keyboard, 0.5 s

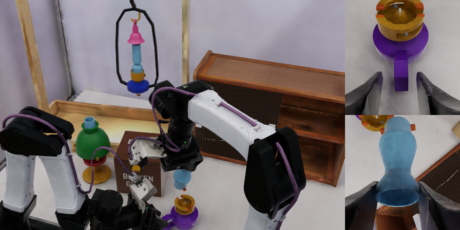R 32 663 780, -12 96 24, -39 -27 88, 43. L -35 826 741, 83 22 52, 53 0 -85, 37. Camera 884, 0 55 83, 100 0 0

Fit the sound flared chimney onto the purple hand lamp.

R> a5 f14 w8 k4 q1 l2 x21 L> x1
